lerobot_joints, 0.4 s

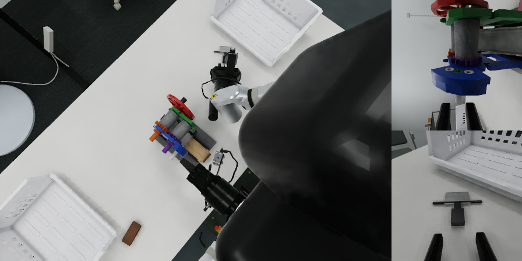R joints -39 -23 54 -56 28 78 37, 371 -333 35, 51 -70 -50, -81 -59 1, 45. L joints -16 28 -83 -100 -83 88 74, 221 83 183, 98 1 -17, -17 0 -98, 20. Camera 170 86 932, 13 -14 -98, -75 -66 0
{"right_j1.pos": -38.7, "right_j2.pos": -22.7, "right_j3.pos": 54.1, "right_j4.pos": -56.1, "right_j5.pos": 27.6, "right_j6.pos": 77.7, "right_j7.pos": 37.4, "right_grip.pos": 49, "left_j1.pos": -16.2, "left_j2.pos": 27.5, "left_j3.pos": -82.7, "left_j4.pos": -99.9, "left_j5.pos": -83.1, "left_j6.pos": 87.9, "left_j7.pos": 73.6, "left_grip.pos": 22}

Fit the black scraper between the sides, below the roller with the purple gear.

{"right_j1.pos": -41.5, "right_j2.pos": -21.1, "right_j3.pos": 53.6, "right_j4.pos": -47.3, "right_j5.pos": 27.1, "right_j6.pos": 72.1, "right_j7.pos": 39.2, "right_grip.pos": 48, "left_j1.pos": -16.2, "left_j2.pos": 27.5, "left_j3.pos": -82.7, "left_j4.pos": -99.9, "left_j5.pos": -83.1, "left_j6.pos": 87.9, "left_j7.pos": 73.6, "left_grip.pos": 22}
